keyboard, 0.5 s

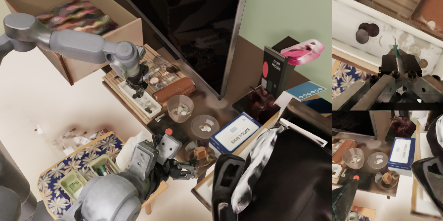R 38 662 375, 45 58 68, 84 -1 -54, 88. L -106 967 817, 12 97 23, 90 0 -44, 5. Camera 1037, 0 80 60, 100 0 0

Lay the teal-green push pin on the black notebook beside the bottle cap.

L> d31 r7 s44 i1 e14 l1 x4
